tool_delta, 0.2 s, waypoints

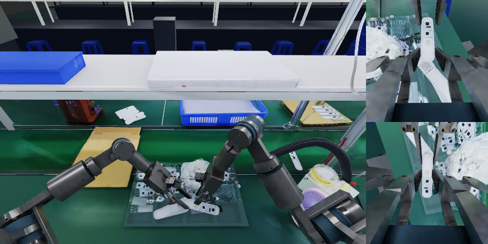R 61 652 339, -23 97 6, 25 0 97, 24. L 17 706 352, 65 75 -17, -25 0 -97, 35. Base. Camera 797, 0 63 78, 100 0 0

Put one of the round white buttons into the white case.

R500500500500500500499 L500500500500499500479 B506495489
